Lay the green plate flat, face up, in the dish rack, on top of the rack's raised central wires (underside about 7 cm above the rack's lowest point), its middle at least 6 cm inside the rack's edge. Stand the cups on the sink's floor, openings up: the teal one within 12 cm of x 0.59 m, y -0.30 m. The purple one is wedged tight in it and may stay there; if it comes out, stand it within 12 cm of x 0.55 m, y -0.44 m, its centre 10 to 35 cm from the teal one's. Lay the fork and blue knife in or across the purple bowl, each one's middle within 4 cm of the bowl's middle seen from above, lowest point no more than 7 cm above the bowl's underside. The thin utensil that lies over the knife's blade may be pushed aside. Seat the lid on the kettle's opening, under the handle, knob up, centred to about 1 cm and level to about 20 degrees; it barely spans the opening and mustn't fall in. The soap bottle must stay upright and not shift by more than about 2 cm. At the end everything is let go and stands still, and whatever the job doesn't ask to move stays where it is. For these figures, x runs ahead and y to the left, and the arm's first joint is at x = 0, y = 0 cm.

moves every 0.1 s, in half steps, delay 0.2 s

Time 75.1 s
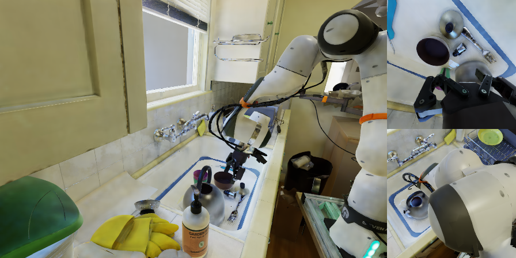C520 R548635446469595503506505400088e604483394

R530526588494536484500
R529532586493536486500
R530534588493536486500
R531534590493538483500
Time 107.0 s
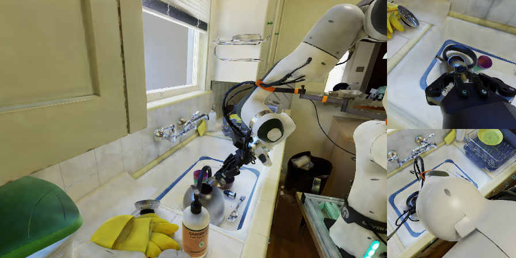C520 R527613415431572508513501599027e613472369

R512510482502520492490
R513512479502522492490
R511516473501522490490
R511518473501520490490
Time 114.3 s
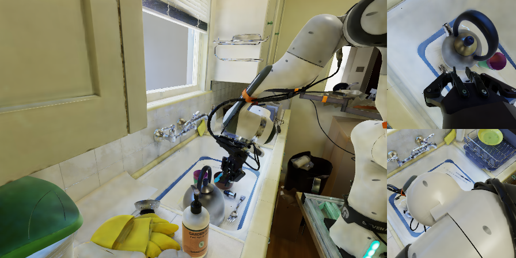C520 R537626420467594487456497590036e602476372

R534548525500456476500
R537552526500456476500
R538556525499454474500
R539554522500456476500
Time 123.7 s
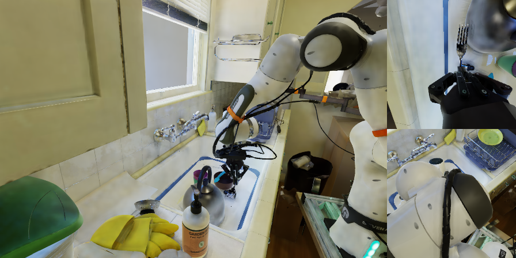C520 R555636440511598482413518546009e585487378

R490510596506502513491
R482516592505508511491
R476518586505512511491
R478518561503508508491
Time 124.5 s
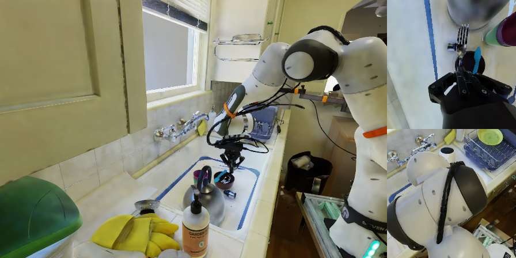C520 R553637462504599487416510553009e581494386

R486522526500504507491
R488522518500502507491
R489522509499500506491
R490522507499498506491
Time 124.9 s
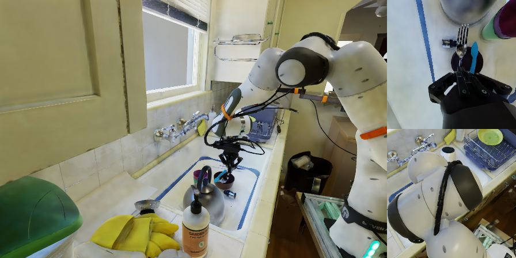C520 R553640466503599488418509556009e579498389

R491524504499498506491e503510522
R491524504500498507491e503510522
R493518507500498507491
R495512511502498506491
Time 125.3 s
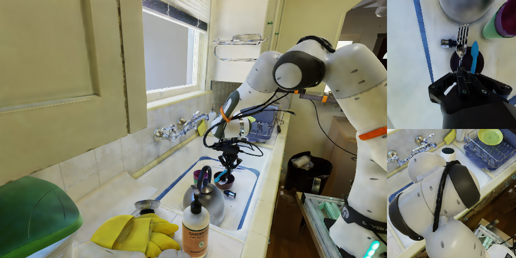C520 R552643466503599487418510556009e578499390

R493506512502498506491
R492504510503498508491
R493504507502496506491
R493504507502496506491
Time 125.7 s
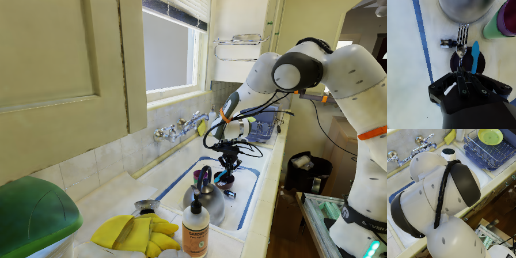C520 R552644466503599486418510556009e578500391

R494504506502498506491
R496502505
hold
hold
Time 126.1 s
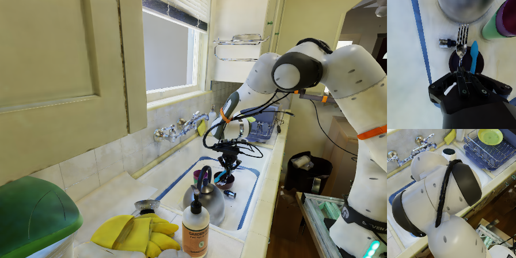C520 R551644467500599487417508555009e579500392

hold
hold
hold
hold
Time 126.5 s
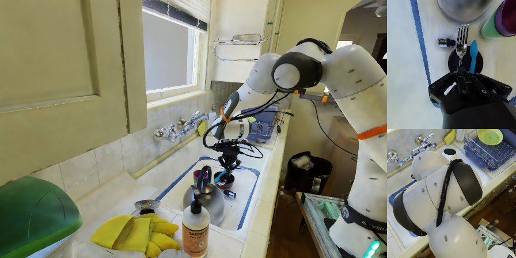C520 R551645467500599487417507555009e579500392

hold
R501500497500500500514
R501500497500500500512
R501498497500500500512
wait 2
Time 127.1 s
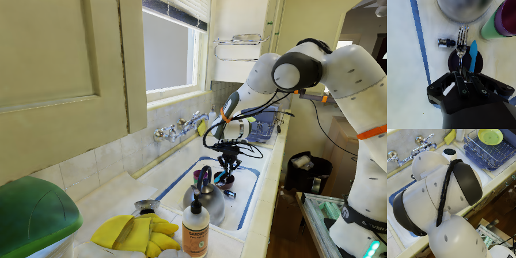C520 R551645467500599487417507555022e579500392

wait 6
R503462498
R503422498
R521386498495498503500
R540360495492498506500
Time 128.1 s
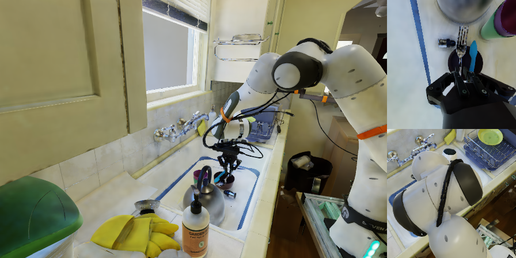C520 R551642468499599488417506555022e581498391

R561352490485498510500
R576350488482496512500
R584354485480494516500
R587358483478492517500
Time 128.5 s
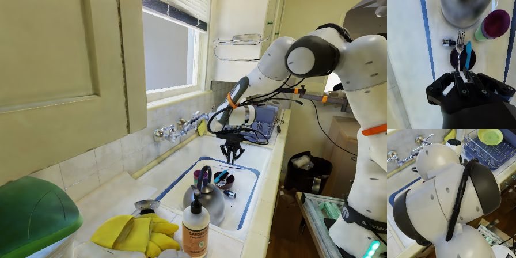C520 R557621469494598483416504553022e592487388

R589362481478492517500
R590362483479490519500
R565402485485492513500
R543440488490496507500
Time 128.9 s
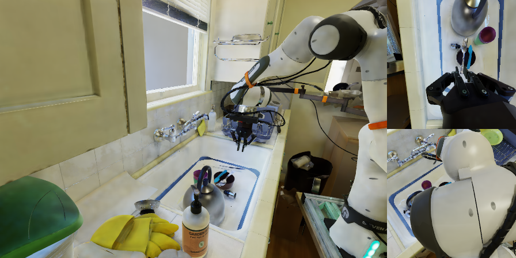C520 R567603468485596474414500551022e604479385

R525476491494496499500
R516498492496496493500
R514504496497496492500
R512502497497498492500
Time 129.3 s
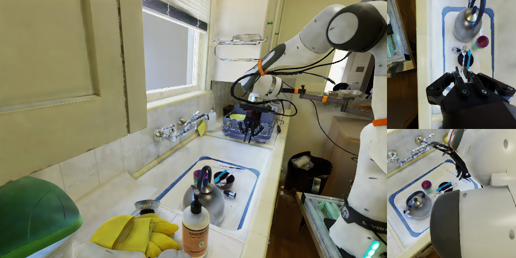C520 R571596467480594472413496550022e612476384

R510500501498498494500
R507500503
R503500505
R502498506
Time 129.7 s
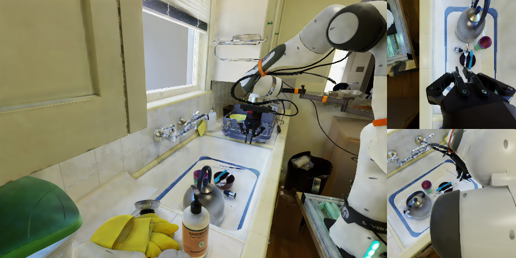C520 R572596466483594470412499548022e612476384

R500498507
R500500507
R499500506
R501502504
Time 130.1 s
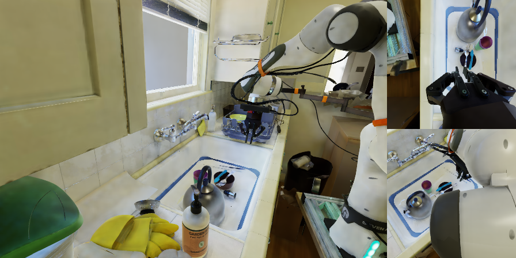C520 R572596466483594470412499548022e612476384

hold
hold
hold
hold
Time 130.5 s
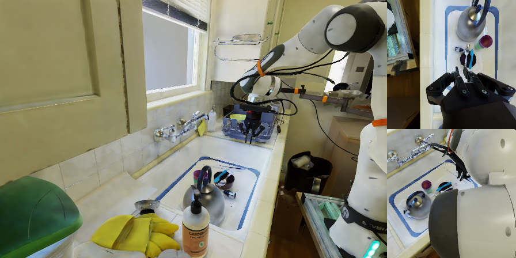C520 R572596467484594470412500548022e611476384

hold
hold
hold
hold
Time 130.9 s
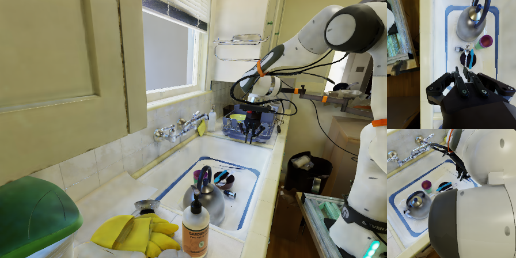C520 R572596467484594470413500548022e611476384

hold
hold
hold
hold
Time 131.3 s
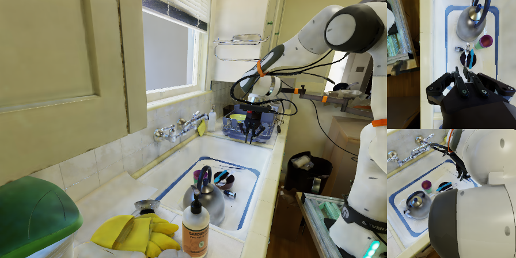C520 R572596467484594470413500548022e611476384

hold
hold
hold
hold
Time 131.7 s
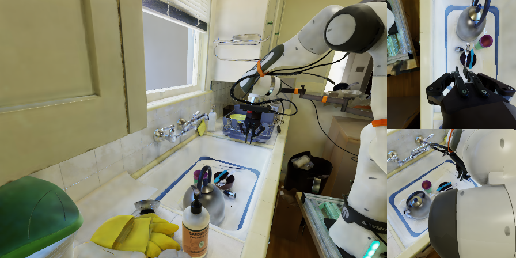C520 R572596467484594470413500548022e611476384

done
